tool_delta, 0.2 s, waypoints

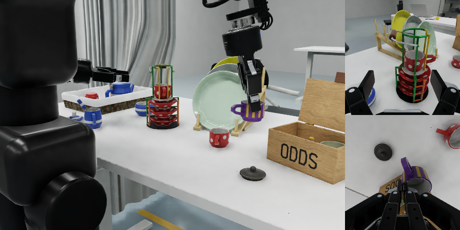R 176 165 701, 24 97 -1, 2 1 100, 6. L -136 151 1034, 98 13 15, 15 0 -99, 85. Camera 304, 0 26 97, 100 0 0

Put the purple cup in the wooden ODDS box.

R443517509499498498494 L500500500500500500499
